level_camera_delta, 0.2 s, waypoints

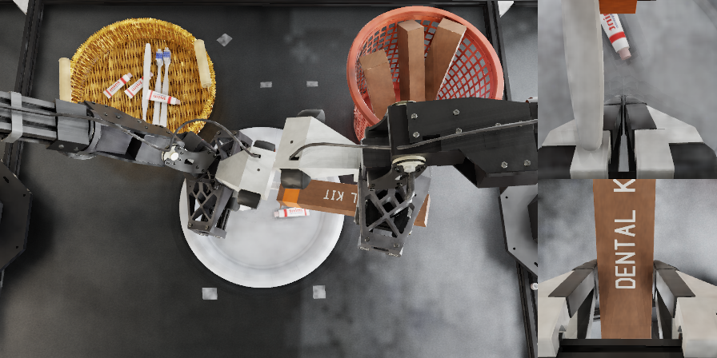R 147 612 148, 14 99 -3, 24 0 97, 35. L -21 772 186, 49 86 -13, -25 -1 -97, 0. Camera 803, 1 96 28, 100 -1 0

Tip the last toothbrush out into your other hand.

R518539493507500525465 L497497502500499500500
